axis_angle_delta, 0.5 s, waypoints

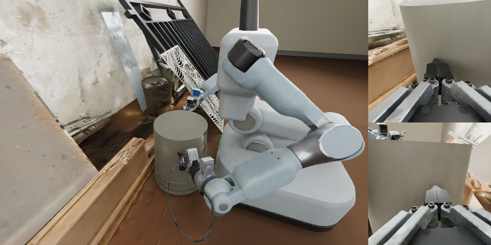R 281 -5 324, 8 99 -10, 99 -7 13, 0. L 203 283 317, 71 -67 -23, -70 -71 -11, 0. Camera 0 819 860, 26 -80 -55, -95 -31 0

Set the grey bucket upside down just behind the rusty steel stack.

right position: -1.9 -5.7 0.8; rotation: 0.99 -0.08 0.14 2.2
left position: 0.9 -8.5 1.2; rotation: -0.32 -0.23 -0.92 9.0
